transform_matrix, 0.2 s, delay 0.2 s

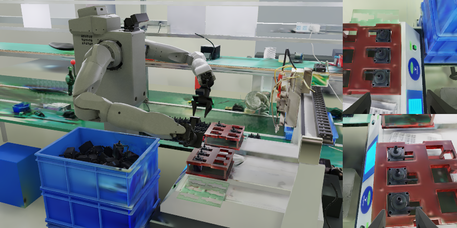R 603 -383 371, 4 82 -58, 100 -4 1, 30. L 557 -169 432, 0 -70 -72, -100 -1 1, 57. Camera 972 -1714 1017, -33 88 -34, 94 35 0
right matrix: 0.020 0.999 0.040 0.603 0.578 -0.044 0.815 -0.383 0.816 0.007 -0.578 0.371; gripper: 0.030
left matrix: 0.012 -1.000 0.003 0.557 -0.718 -0.011 -0.696 -0.169 0.696 0.006 -0.718 0.432; gripper: 0.057

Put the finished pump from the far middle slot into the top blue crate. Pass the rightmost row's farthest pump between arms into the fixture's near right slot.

right matrix: 0.023 0.999 0.034 0.602 0.575 -0.041 0.817 -0.383 0.817 0.000 -0.576 0.374
left matrix: 0.012 -1.000 0.003 0.558 -0.718 -0.011 -0.696 -0.169 0.696 0.006 -0.718 0.432; gripper: 0.058
